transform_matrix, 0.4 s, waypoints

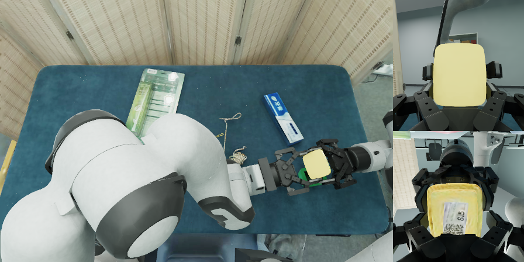R 337 -327 207, -27 94 19, -96 -28 0, 85. L 343 -330 179, 27 -94 20, -96 -28 -3, 71. Camera 149 -3 870, 38 4 -93, 8 -100 -1
right matrix: -0.053 -0.961 -0.272 0.337 0.183 -0.277 0.943 -0.327 -0.982 0.000 0.190 0.207; gripper: 0.085
left matrix: -0.086 -0.959 0.270 0.343 0.182 -0.281 -0.942 -0.330 0.980 -0.032 0.198 0.179; gripper: 0.071

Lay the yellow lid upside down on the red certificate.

right matrix: -0.050 -0.962 -0.268 0.339 0.180 -0.273 0.945 -0.330 -0.982 -0.001 0.187 0.206
left matrix: -0.070 -0.962 0.262 0.340 0.185 -0.271 -0.945 -0.328 0.980 -0.018 0.197 0.173; gripper: 0.031
